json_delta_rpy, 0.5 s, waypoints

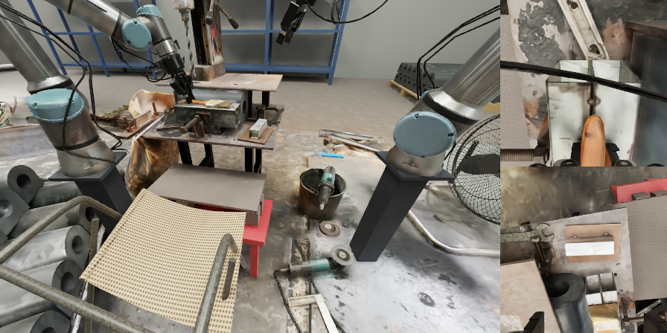R 210 -106 341, 16 39 -91, -93 38 0, 87. L 290 252 136, -7 -33 -94, 98 -22 0, 24. Camera -560 -1 379, 82 0 -57, 0 -100 0

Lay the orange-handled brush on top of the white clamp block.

{"right": {"position": {"x": 0.0, "y": 0.1, "z": 0.0}}, "left": {"position": {"x": 0.1, "y": 0.9, "z": -0.5}, "rotation": {"roll": 0.1, "pitch": 0.1, "yaw": 0.0}, "grip": 0.55}}
